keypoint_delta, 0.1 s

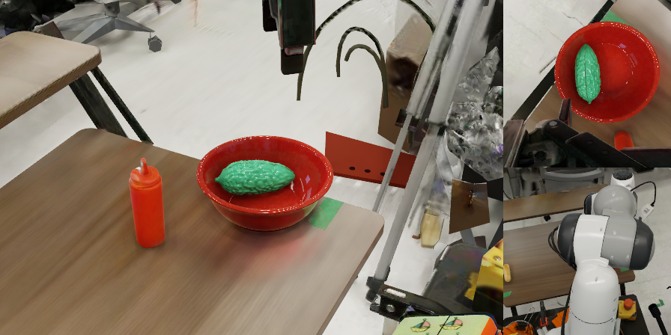R 32 344 720, 4 100 8, 18 7 -98, 88. Camera 556, 0 56 83, 100 0 0

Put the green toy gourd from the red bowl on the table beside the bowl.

R497560505504468546498513553
